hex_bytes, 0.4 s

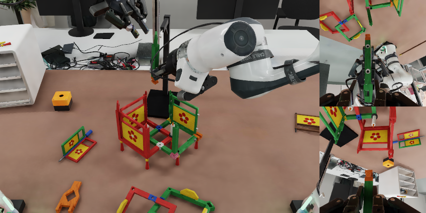R -5 413 748, -48 58 66, -76 10 -65, 16. L -53 297 783, 55 66 -51, 75 -11 66, 29. Camera 817, 0 59 81, 100 -1 0

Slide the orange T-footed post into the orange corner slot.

8038057FF800800800FF88008008007FE8087F9A64
